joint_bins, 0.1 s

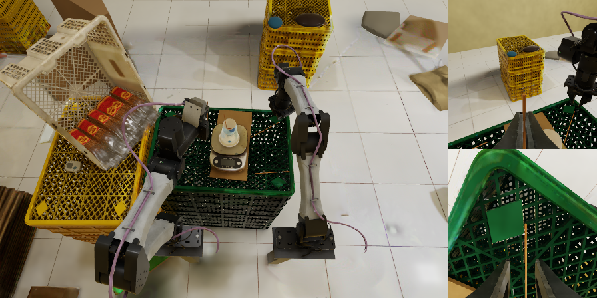R joints 7 146 136 -80 0 65, 490 -169 59, 1 0 -100, -85 -53 -1, 19. L joints -13 55 38 10 13 2, 340 112 306, 89 -44 -13, -45 -90 -1, 2. Camera -142 39 958, 46 2 -89, 2 -100 -1

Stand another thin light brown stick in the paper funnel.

128 127 120 134 128 128 55 118 139 134 133 119 127 3
